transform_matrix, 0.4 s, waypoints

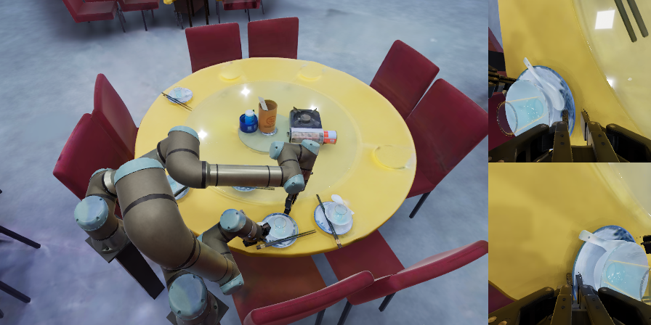R 368 -288 30, 42 -18 -89, 81 -37 45, 7. L 535 -305 47, -49 -6 -87, 86 12 -50, 20. Camera -96 -548 1127, 52 40 -76, 59 -80 -1
right matrix: 0.416 0.809 0.415 0.368 0.910 -0.374 -0.182 -0.288 0.008 0.453 -0.891 0.030; gripper: 0.007
left matrix: -0.134 0.859 -0.494 0.535 0.991 0.120 -0.061 -0.305 0.007 -0.498 -0.867 0.047; gripper: 0.020

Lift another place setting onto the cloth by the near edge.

right matrix: 0.416 0.809 0.416 0.368 0.909 -0.374 -0.182 -0.288 0.008 0.454 -0.891 0.030; gripper: 0.000
left matrix: -0.137 0.858 -0.494 0.525 0.991 0.122 -0.064 -0.307 0.005 -0.498 -0.867 0.030
